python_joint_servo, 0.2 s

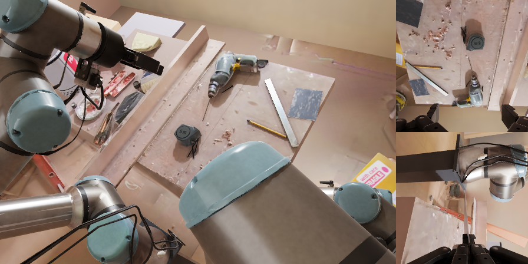R joints 69 -76 135 -81 -43 -73, 282 15 79, -33 91 -26, -9 24 97, 3. L joints 73 -127 112 -102 -81 -16, 369 298 412, 48 1 -88, -1 100 0, 87. Camera 91 -192 846, 32 50 -81, 54 -80 -27
right.servo_j([1.211, -1.327, 2.353, -1.420, -0.745, -1.273])
right.gripper.move(0.003)
left.servo_j([1.272, -2.219, 1.960, -1.787, -1.418, -0.276])
left.gripper.move(0.087)

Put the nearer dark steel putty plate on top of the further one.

right.servo_j([1.229, -1.233, 2.195, -1.395, -0.701, -1.226])
right.gripper.move(0.000)
